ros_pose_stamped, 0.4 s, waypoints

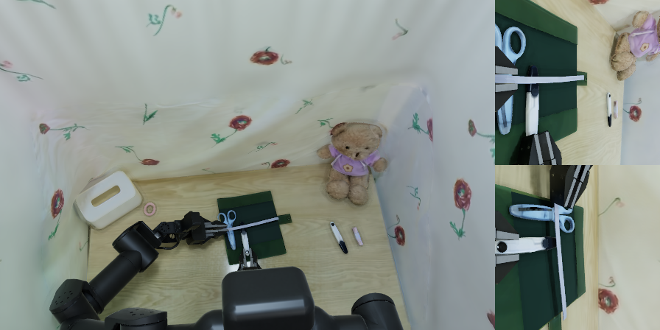R 276 18 21, 91 4 -41, 5 -100 -1, 15. L 359 97 38, 13 -87 -47, -99 -15 0, 10. Camera 9 30 1366, 40 -2 -92, -5 -100 0
right_pose: {position: {x: 0.2758, y: 0.0183, z: 0.0212}, orientation: {x: -0.839, y: -0.018, z: -0.544, w: 0.015}}
right_gripper: {position: 0.0148}
left_pose: {position: {x: 0.3585, y: 0.0967, z: 0.0382}, orientation: {x: 0.650, y: -0.560, z: 0.389, w: 0.335}}
left_gripper: {position: 0.0097}

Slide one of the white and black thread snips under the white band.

right_pose: {position: {x: 0.3285, y: 0.0267, z: 0.0226}, orientation: {x: -0.838, y: -0.020, z: -0.545, w: 0.013}}
right_gripper: {position: 0.0000}
left_pose: {position: {x: 0.3586, y: 0.0967, z: 0.0334}, orientation: {x: 0.649, y: -0.560, z: 0.390, w: 0.336}}
left_gripper: {position: 0.0000}
